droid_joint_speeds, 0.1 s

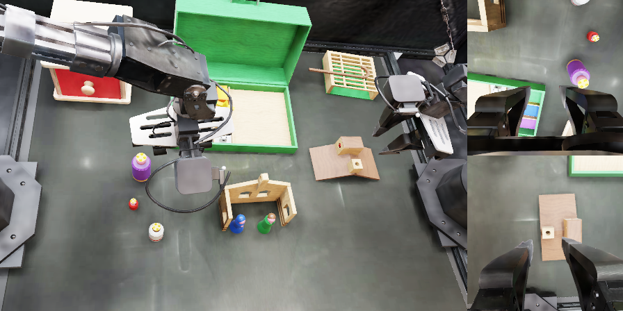R joints -20 -31 46 8 55 -24, 67 -221 151, 0 34 -94, 100 1 0, 32. L joints 8 0 24 7 66 87, 72 138 109, 8 -1 -100, -14 99 -2, 36. Camera -260 191 700, 46 -21 -86, -10 -98 19

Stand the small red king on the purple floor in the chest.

[0.00, 0.00, 0.00, 0.00, 0.00, 0.00, 0.41, -0.13, -0.26, 0.46, -0.17, -0.18, -0.35, 0.32]
